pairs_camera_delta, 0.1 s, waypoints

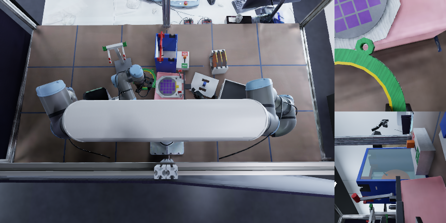R 197 -164 1566, -64 -75 16, 0 21 98, 43. L -193 -177 1512, -3 21 98, -31 93 -21, 22. Camera 1607, -1 -21 -98

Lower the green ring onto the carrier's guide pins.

R: position x=+0 y=+0 z=+0 rotation rx=-0.1 ry=+0.1 rz=+0.0 grip=-1 | L: position x=+70 y=+14 z=+2 rotation rx=+0.0 ry=+0.3 rz=-0.1 grip=-22
